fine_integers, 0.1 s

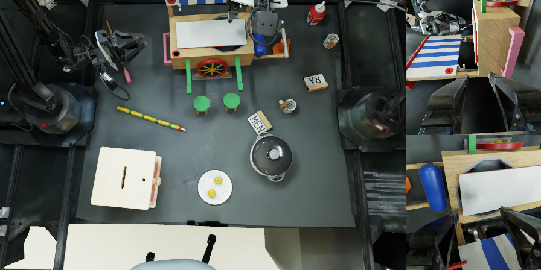R 234 -65 172, -1 26 -97, -8 96 26, 58. L 198 216 121, 28 -96 0, 1 0 -100, 28. Camera -239 26 818, 22 1 -97, 2 -100 -1
23439,-6493,17155,-1302,31110,4065,5835,19780,21590,12142,-2838,20664,-20687,2814

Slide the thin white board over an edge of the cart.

23092,-6694,16102,-1187,31237,4015,5955,19775,21582,12142,-2836,20671,-20686,2804
